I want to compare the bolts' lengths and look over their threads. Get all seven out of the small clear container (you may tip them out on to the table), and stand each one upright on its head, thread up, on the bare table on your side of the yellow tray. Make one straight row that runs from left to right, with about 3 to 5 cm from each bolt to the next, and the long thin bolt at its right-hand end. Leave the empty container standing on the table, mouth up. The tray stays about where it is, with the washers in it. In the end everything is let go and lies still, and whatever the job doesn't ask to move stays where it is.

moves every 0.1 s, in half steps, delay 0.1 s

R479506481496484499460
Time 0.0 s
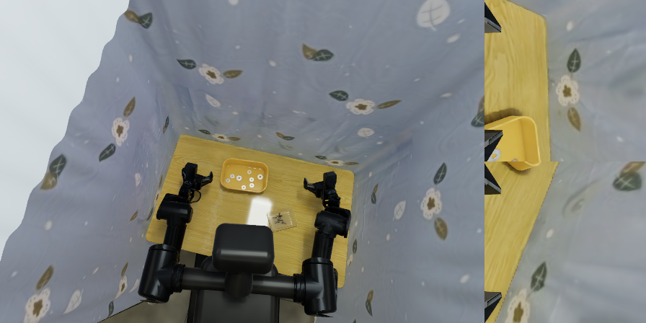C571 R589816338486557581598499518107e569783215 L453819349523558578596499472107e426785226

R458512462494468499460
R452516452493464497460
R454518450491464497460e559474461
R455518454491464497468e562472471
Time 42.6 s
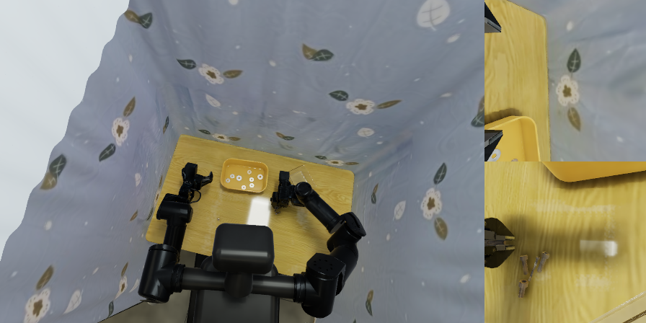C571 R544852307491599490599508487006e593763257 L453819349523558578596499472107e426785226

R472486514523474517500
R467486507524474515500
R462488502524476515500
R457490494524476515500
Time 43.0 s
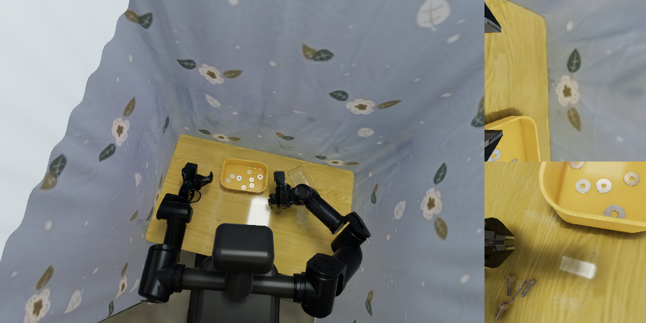C571 R537850310480598506598520508006e596762255 L453819349523558578596499472107e426785226

R454490491524476515500
R449490485524476515500
R447492484526478512500
R442492476528478512500
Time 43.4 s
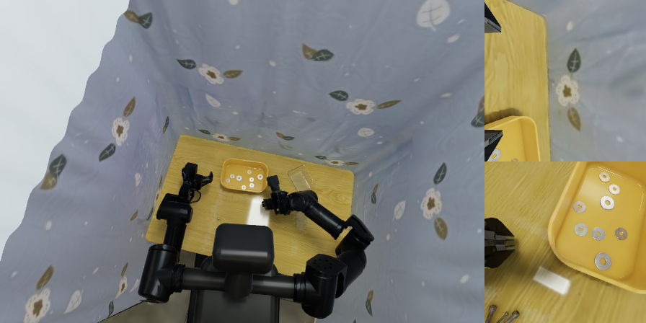C571 R527847309469593520592525529006e599762250 L453819349523558578596499472107e426785226

R439492473528480512500
R437494469528482512500
R434494465528482512500
R431496460530482512500
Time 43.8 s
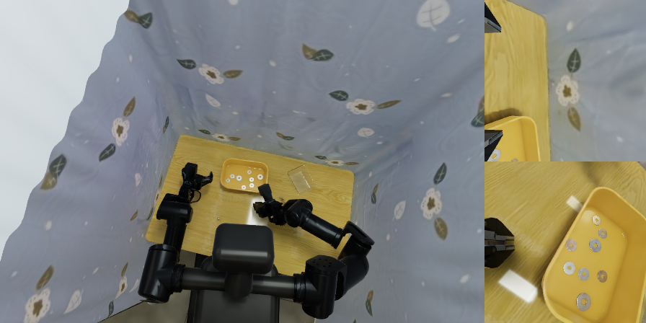C571 R513845305456581538584522549006e600765243 L453819349523558578596499472107e426785226

R429498460530484514500
R429500456530488514500
R427500458530490514500
R426502454530490514500
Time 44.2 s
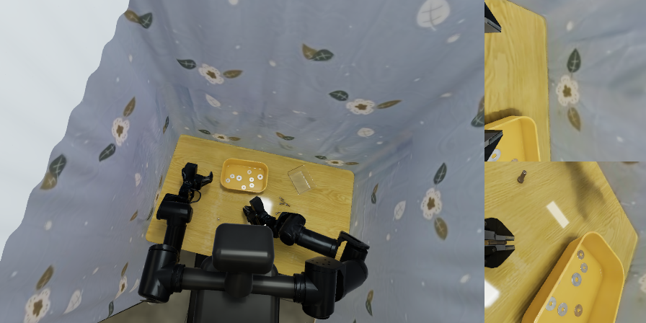C571 R501844300447567551578516560006e598768237 L453819349523558578596499472107e426785226

R431508458530492514500
R437512459528496514500
R446514464526498514500
R466512473516498510500
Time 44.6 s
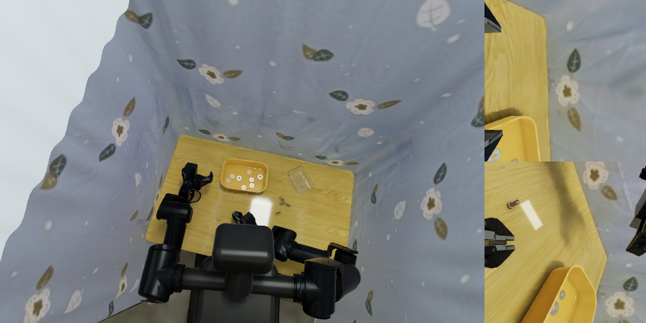C571 R489844295439547564575508566006e591774231 L453819349523558578596499472107e426785226

R473514480515500508500
R472508490522500511500
R473516482518500510500
R484512488509500505500
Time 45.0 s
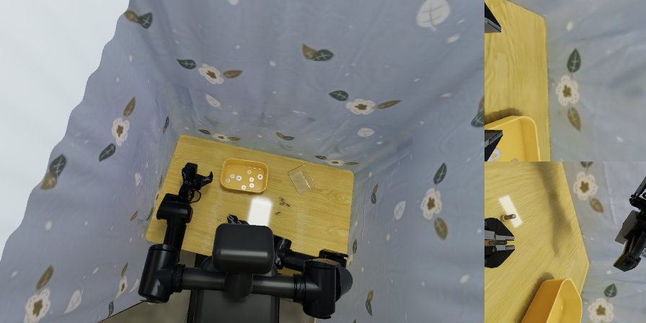C571 R484846292436534569574504567006e584778228 L453819349523558578596499472107e426785226

R489512494511500506500
R490508498518502510500
R489518494515502508500
R489514496513502506500
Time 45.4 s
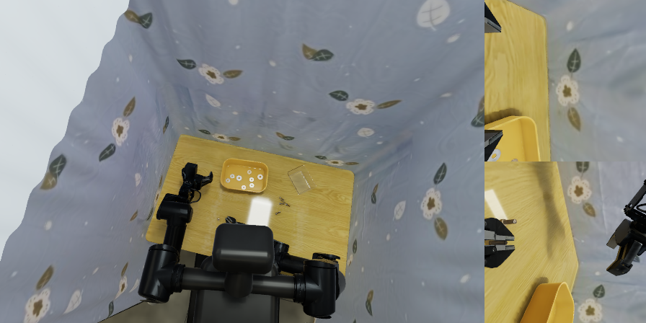C571 R482848291435523572574501567006e577781227 L453819349523558578596499472107e426785226

R494512501507500503500
R496510501
R498506502
R498504502
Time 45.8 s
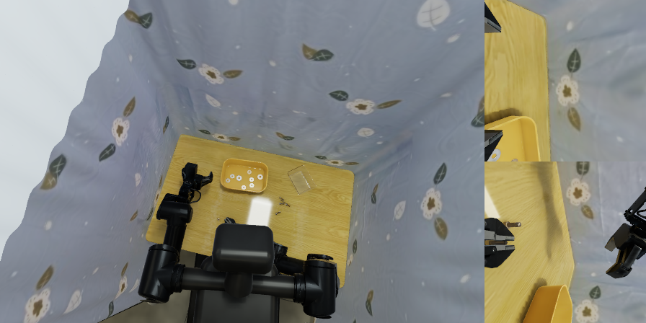C571 R482850290435520573574500567006e572783227 L453819349523558578596499472107e426785226

hold
hold
hold
hold
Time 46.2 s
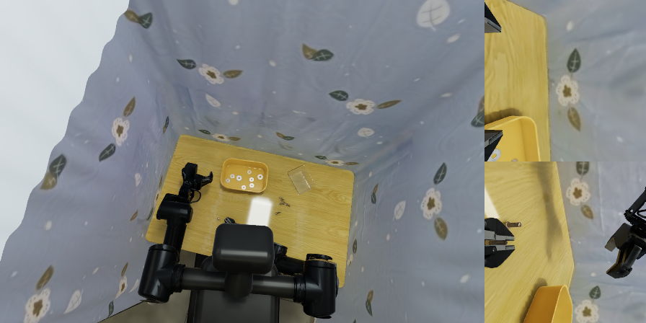C571 R481850291435520573574500567006e571783227 L453819349523558578596499472107e426785226

R500500502500502500509
R500500502500502500509
R502500498500500500507
R503498495
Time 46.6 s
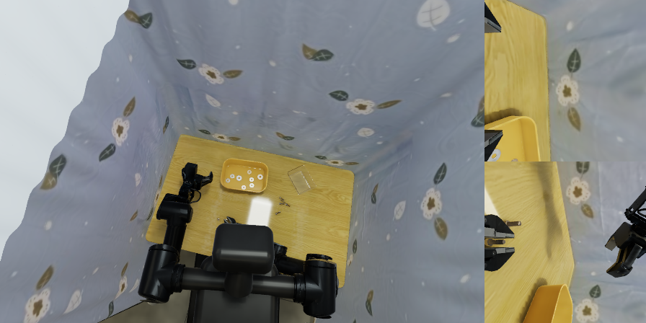C571 R481851291435520573575500566014e572783226 L453819349523558578596499472107e426785226

R515488482
R528480468
R528484474485498494500
R523490489470498488500
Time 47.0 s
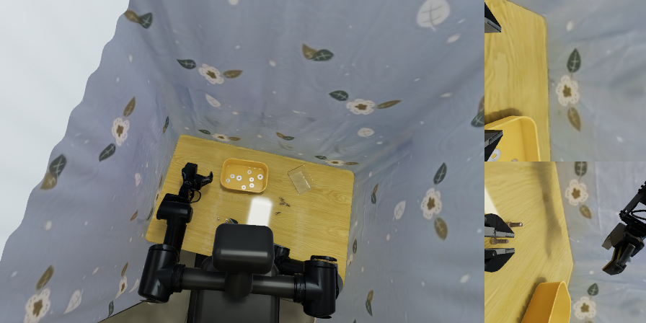C571 R486850287436526572575501566014e579780226 L453819349523558578596499472107e426785226

R527478508468498489500
R537478517470498488500
R527482516455518525500
R510486511440542561500
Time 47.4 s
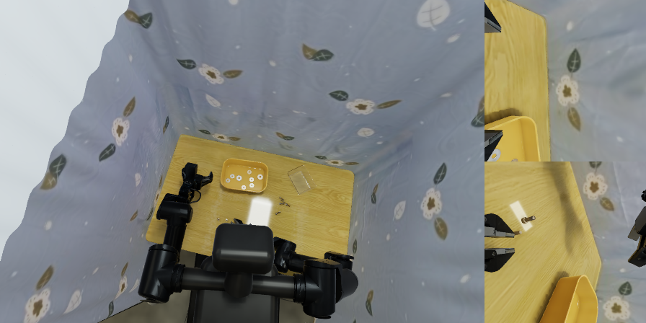C571 R491847289437545564577523560014e590776225 L453819349523558578596499472107e426785226

R501498496433550569500
R499502492433548569500
R497496496436550570500
R498496498434550571500
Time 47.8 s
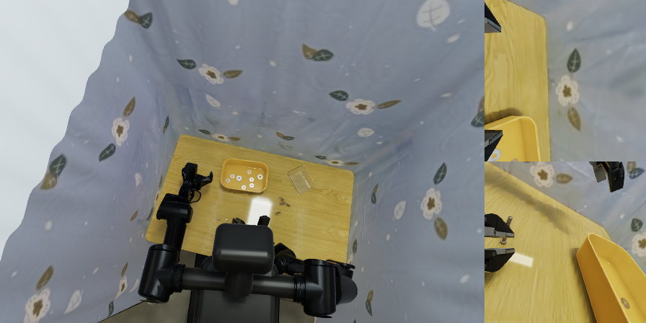C571 R492847289438545564561579505014e588776217 L453819349523558578596499472107e426785226

R497494496434548571500
R498494500433548569500e479504453
R522494511448530532500e502494473
R548494521463510497500
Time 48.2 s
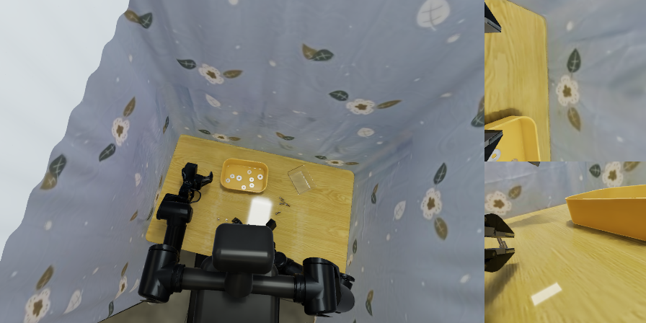C571 R493848289438549561519585451014e587776212 L453819349523558578596499472107e426785226

R566490535472502486500
R568490538474500486500
R547490529484500490500
R547492529486502490500
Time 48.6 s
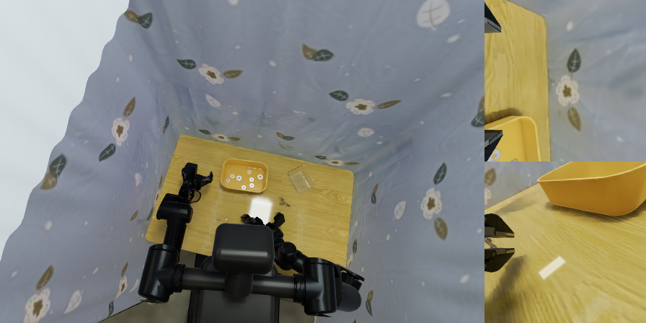C571 R505847294444566551525572435014e593773214 L453819349523558578596499472107e426785226

R556498526476502487500
R553494531484502488500
R553492533486502488500
R562498525478504487500
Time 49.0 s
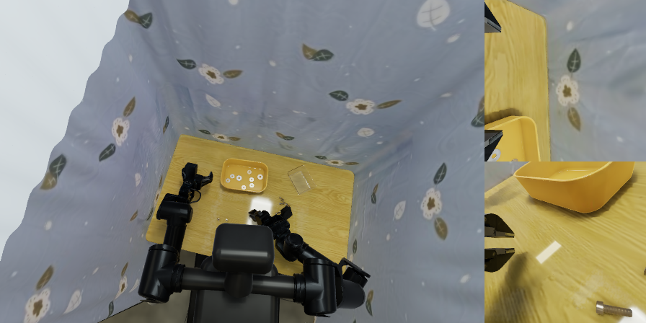C571 R515848297451578539530557424014e596771218 L453819349523558578596499472107e426785226

R555494530484504488500
R554496526482504487500
R564502523476504485500
R554498526486504488500
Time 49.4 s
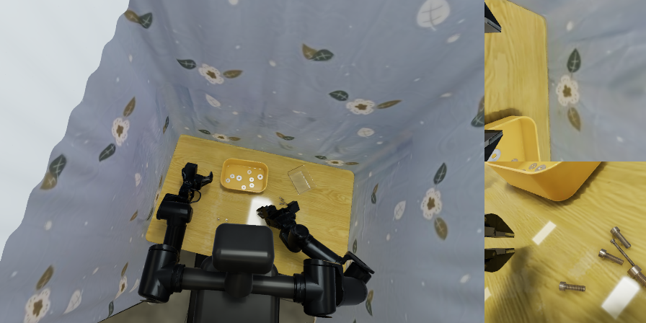C571 R527849301459588526532541415014e599770223 L453819349523558578596499472107e426785226

R556500520484504486500
R558504508475504483500
R547500515486504488500
R538498509488504488500
